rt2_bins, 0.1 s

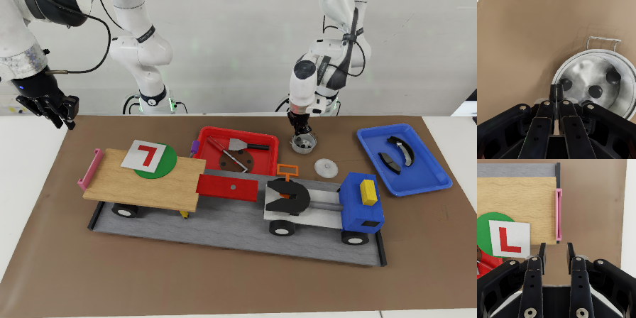R 540 -478 387, 0 -1 -100, -15 -99 1, 28. L 278 227 45, -8 15 -99, 88 48 0, 3. Camera 1029 -78 907, -58 5 -81, 4 100 3

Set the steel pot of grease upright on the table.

0 128 128 128 128 128 128 175 129 127 127 128 128 128 255
